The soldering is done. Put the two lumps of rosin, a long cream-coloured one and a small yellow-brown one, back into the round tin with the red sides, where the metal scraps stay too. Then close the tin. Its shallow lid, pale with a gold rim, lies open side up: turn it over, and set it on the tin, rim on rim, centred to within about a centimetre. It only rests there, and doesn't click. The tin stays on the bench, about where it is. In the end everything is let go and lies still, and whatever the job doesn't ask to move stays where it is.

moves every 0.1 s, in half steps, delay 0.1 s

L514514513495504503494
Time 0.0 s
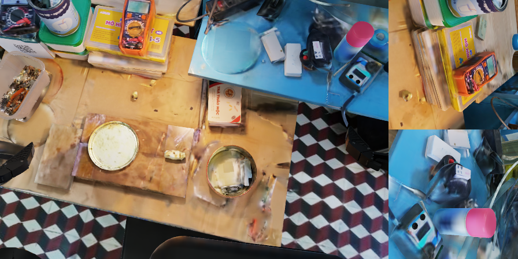C576 R596663295483559579598502520108e580648171 L404666292542557570587497450108e421645178

L530530524493508505494
L554548540488516508484
L566562552484518509486e439490538
L575568558482522511478e432490553
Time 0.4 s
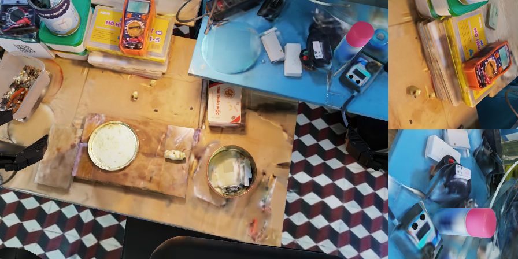C576 R596663295483559579598502520108e580648171 L410673298543564564583499445098e415645182

L578574554480522511484
L579572559482522511479
L579572561482522511486
L577572560482522511491
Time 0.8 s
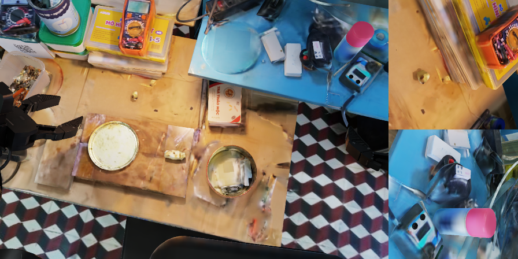C576 R596663295483559579598502520108e580648171 L425688310545575548575497433074e404644197

L577572560482522511500
L575572560481520513500
L575570560481520513500
L569564557484520511500
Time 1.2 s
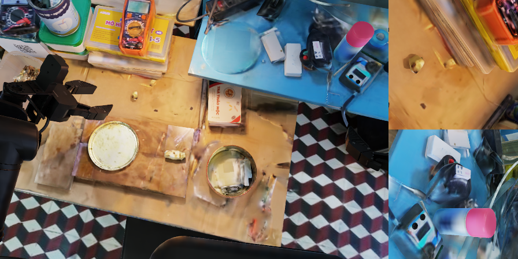C576 R596663295483559579598502520108e580648171 L437701320545583533566494425069e399645217

L562558552484518509500
L548546541488514508500
L539534533491512506500
L520518516495506503500
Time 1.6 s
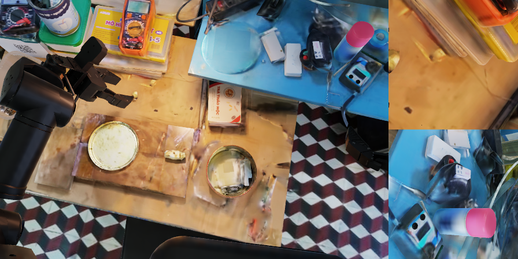C576 R596663295483559579598502520108e580648171 L450713330541589519557491418069e405645239

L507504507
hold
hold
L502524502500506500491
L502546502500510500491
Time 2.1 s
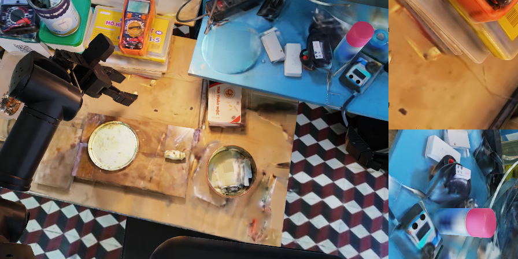C576 R596663295483559579598502520108e580648171 L452716332541590515554490416068e407645244

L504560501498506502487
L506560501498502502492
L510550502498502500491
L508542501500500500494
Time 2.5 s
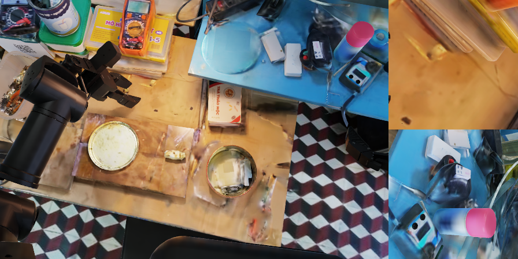C576 R596663295483559579598502520108e580648171 L453726333541590513550490414055e411646246

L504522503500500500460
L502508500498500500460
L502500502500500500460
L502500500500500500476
